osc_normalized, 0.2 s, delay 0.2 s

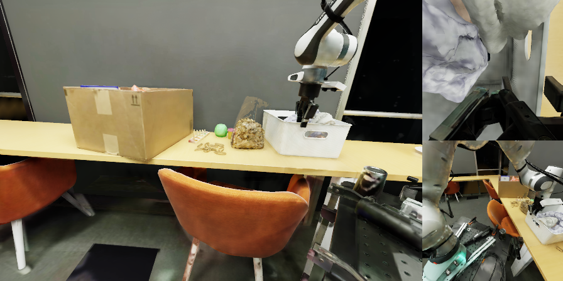R 537 -370 154, 2 1 -100, -62 79 0, 43. Camera 348 417 292, 63 -71 -31, -74 -68 5

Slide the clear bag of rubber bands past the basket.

[-0.001, -0.002, 0.065, 0.000, 0.000, 0.000, 0.04]
